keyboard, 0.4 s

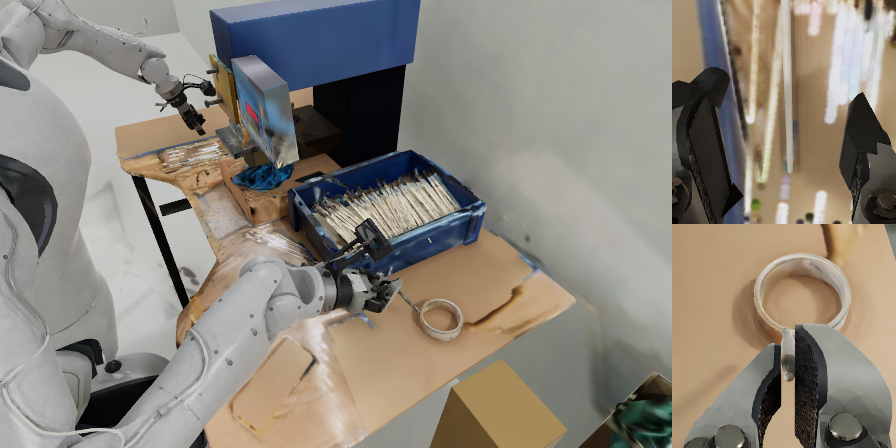R 108 588 499, 85 38 38, 41 0 -91, 5. L -463 688 1286, 33 93 18, 48 0 -88, 41. Camera 751, 0 66 75, 100 0 0

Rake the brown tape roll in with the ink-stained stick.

R> a18 f7 s3 i2 q2 l3 x5
